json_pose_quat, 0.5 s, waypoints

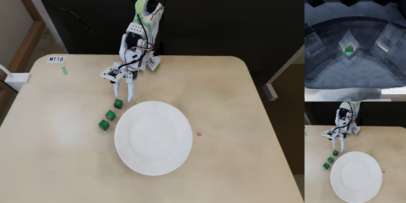R 157 -68 48, 56 -27 -79, 43 90 0, 33. Camera 441 -11 456, -54 6 -84, 5 100 4
{"arm": {"position": [0.157, -0.068, 0.048], "rotation": [0.318, 0.210, 0.922, -0.072], "gripper": 0.033}}

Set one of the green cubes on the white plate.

{"arm": {"position": [0.153, -0.077, 0.043], "rotation": [0.286, 0.153, 0.940, -0.102], "gripper": 0.034}}
